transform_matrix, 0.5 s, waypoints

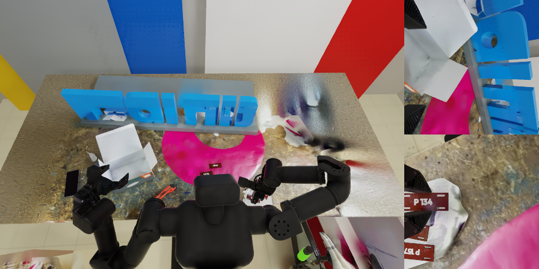R 188 -270 44, 0 0 -100, 93 -36 0, 27. L 272 439 305, 76 -30 -57, -39 -92 -4, 103. Camera -130 48 1326, 51 -1 -86, -1 -100 1
right matrix: 0.358 0.934 -0.002 0.188 0.934 -0.358 0.004 -0.270 0.003 -0.004 -1.000 0.044; gripper: 0.027
left matrix: 0.513 -0.391 0.764 0.272 -0.253 -0.920 -0.301 0.439 0.821 -0.039 -0.570 0.305; gripper: 0.103

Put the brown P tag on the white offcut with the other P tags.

right matrix: 0.359 0.933 -0.002 0.192 0.933 -0.359 0.005 -0.272 0.004 -0.004 -1.000 0.026; gripper: 0.021
